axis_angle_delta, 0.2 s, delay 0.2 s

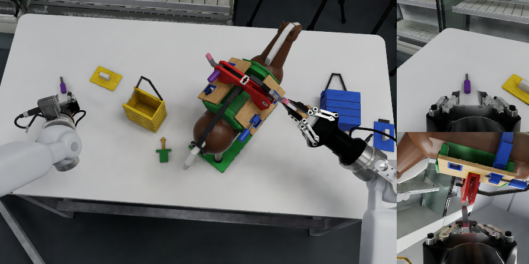R 553 -216 305, 52 82 23, -79 57 -25, 10. L 677 377 37, 74 28 -61, 36 -93 1, 32. Camera 184 -41 1081, 35 1 -94, 4 -100 0

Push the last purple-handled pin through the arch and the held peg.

right position: 0.0 0.0 0.0; rotation: 0.92 -0.28 0.28 0.1; gripper: 0.0
left position: 1.6 0.7 -1.4; rotation: 0.85 0.21 0.49 0.1; gripper: 3.3
